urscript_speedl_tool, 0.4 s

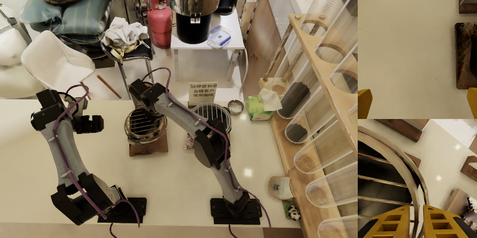R -99 754 488, 4 92 39, 85 -24 48, 9. L -373 684 391, -2 89 45, 100 -1 6, 92. Camera 905, -2 86 52, 100 2 0

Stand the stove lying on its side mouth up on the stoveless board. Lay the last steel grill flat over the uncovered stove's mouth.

speedl(in_tool([0.002, 0.004, -0.033, 0.01, -0.02, 0.00]), a=5) # right
rq_move(183) # right
speedl(in_tool([0.000, 0.000, 0.000, 0.00, 0.00, 0.00]), a=5) # left
rq_move(0) # left
